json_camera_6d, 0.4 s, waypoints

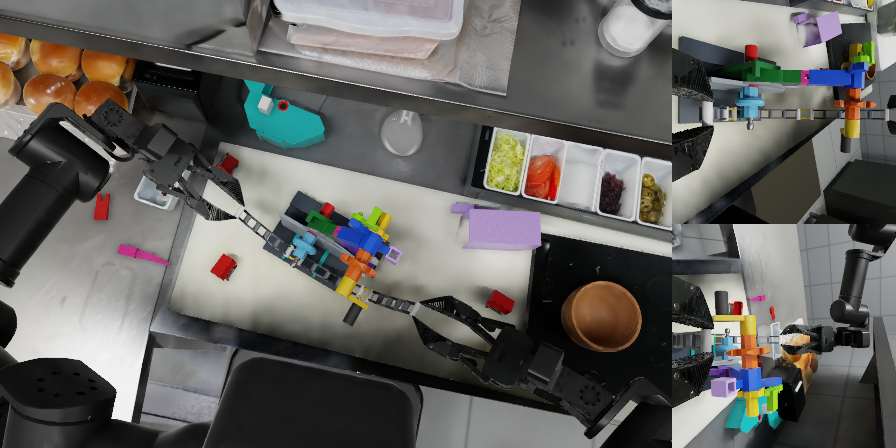R 133 138 849, -82 -41 41, 52 -83 21, 23. L -178 -26 965, 70 54 47, -51 84 -21, 24. Camera 1110, 0 -24 -97
{"right": {"position": [0.133, 0.138, 0.849], "rotation": [-0.253, -0.381, -0.889, 0.516, -0.830, 0.209], "gripper": 0.023}, "left": {"position": [-0.178, -0.026, 0.965], "rotation": [0.500, 0.093, -0.861, -0.509, 0.836, -0.205], "gripper": 0.024}}

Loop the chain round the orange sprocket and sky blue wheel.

{"right": {"position": [0.137, 0.130, 0.851], "rotation": [-0.260, -0.382, -0.887, 0.516, -0.831, 0.207], "gripper": 0.010}, "left": {"position": [-0.174, -0.034, 0.967], "rotation": [0.499, 0.094, -0.861, -0.509, 0.836, -0.203], "gripper": 0.010}}
